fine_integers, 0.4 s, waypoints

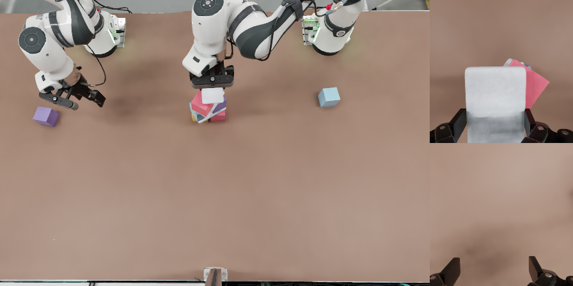R 370 -462 144, -2 -1 -100, -33 -94 1, 86. L 360 -2 227, 2 -1 -100, 7 -100 1, 73. Camera 856 27 1053, -33 -2 -94, 0 100 -2
36991,-46243,14448,30844,-5252,-225,8600,35996,-193,22670,31332,1051,278,7323

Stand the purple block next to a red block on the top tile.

37059,-53750,13267,31158,-4369,-43,8584,36197,-2224,21452,31438,128,-56,3255
